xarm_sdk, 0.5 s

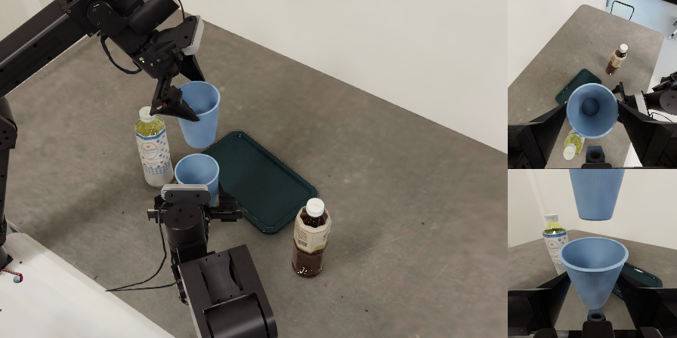R 306 16 131, 81 53 -23, 55 -84 1, 72. L 353 40 313, 27 -52 -81, -88 -47 1, 82. Camera -186 -447 1019, 52 35 -78, 56 -83 0
right.set_servo_cartesian([306.0, 15.5, 130.8, 178.0, -76.7, 35.3])
right.set_gripper_position(690)
left.set_servo_cartesian([353.1, 40.5, 312.5, 179.2, -35.6, -61.4])
left.set_gripper_position(787)

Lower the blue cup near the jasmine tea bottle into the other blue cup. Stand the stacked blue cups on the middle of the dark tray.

right.set_servo_cartesian([298.4, 23.8, 138.0, 179.3, -77.8, 41.4])
right.set_gripper_position(563)
left.set_servo_cartesian([296.1, 27.8, 317.1, 178.7, -35.9, -71.7])
left.set_gripper_position(659)
